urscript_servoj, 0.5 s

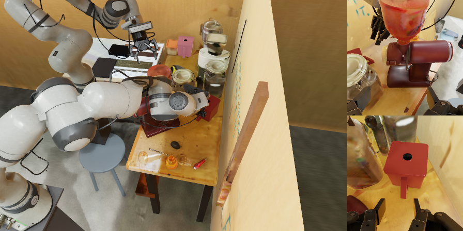R joints 25 49 22 -90 25 165 -60, 592 263 147, 18 58 -80, 95 -31 -1, 49. L joints -8 -48 63 -162 -8 128 102, 315 429 288, 42 -62 -66, -83 -56 0, 88. Camera 628 -523 1080, -12 62 -78, 98 18 0
servoj([0.4282, 0.8581, 0.3765, -1.5643, 0.4346, 2.8786, -1.0540]) # right
rq_move(114) # right
servoj([-0.1310, -0.8357, 1.0990, -2.8303, -0.1479, 2.2266, 1.7853]) # left
rq_move(1) # left

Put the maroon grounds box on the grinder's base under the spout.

servoj([0.6261, 0.9695, 0.1649, -1.3515, 0.3528, 2.7769, -0.8138]) # right
rq_move(0) # left
